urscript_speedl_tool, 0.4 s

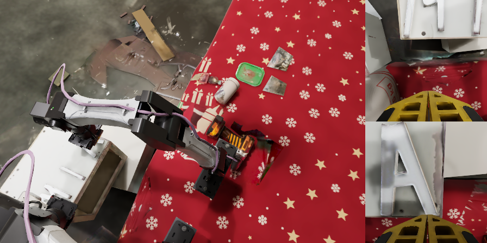R -294 726 218, -4 100 0, 40 1 92, 0. L -311 632 -22, -22 97 9, 40 0 92, 0. Camera 1180, 0 93 36, 100 0 0

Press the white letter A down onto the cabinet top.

speedl(in_tool([-0.001, 0.000, 0.031, -0.01, -0.07, 0.00]), a=5) # right
rq_move(255) # right
speedl(in_tool([0.000, 0.000, 0.000, 0.00, 0.00, 0.00]), a=5) # left
rq_move(255) # left
